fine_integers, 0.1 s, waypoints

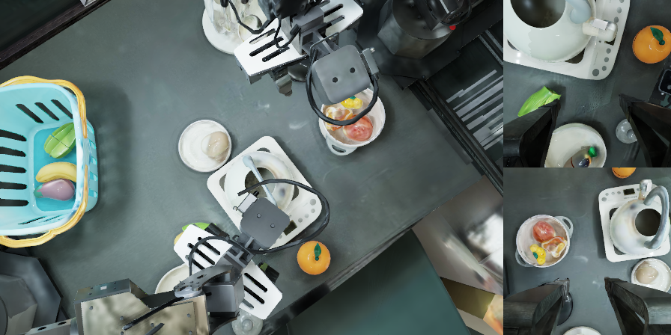R -9 -162 214, -31 2 -95, 11 99 -1, 35. L -159 45 121, 5 -30 -95, -95 -31 5, 62. Camera -125 3 703, 11 -8 -99, -58 -82 0
-913,-16218,21446,-1567,-28197,-35,3467,-15919,4521,12062,23547,-16985,3178,6167

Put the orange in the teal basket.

-865,-16257,21384,-1573,-28193,-53,3492,-18237,2501,12240,23606,-16451,3613,6200
